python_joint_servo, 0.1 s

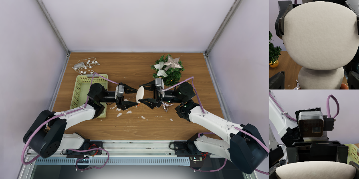R joints 33 67 31 44 -53 8, 197 -12 287, 6 99 9, 100 -6 -2, 68. L joints -30 78 28 57 62 -6, 203 16 240, -4 -100 6, -100 4 1, 65. Camera -112 19 849, 51 0 -86, 0 -100 0
right.servo_j([0.583, 1.166, 0.550, 0.770, -0.926, 0.142])
right.gripper.move(0.068)
left.servo_j([-0.529, 1.358, 0.490, 0.987, 1.082, -0.112])
left.gripper.move(0.065)

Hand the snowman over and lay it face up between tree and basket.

right.gripper.move(0.060)
left.servo_j([-0.367, 1.243, 0.431, 0.911, 1.170, -0.107])
left.gripper.move(0.066)
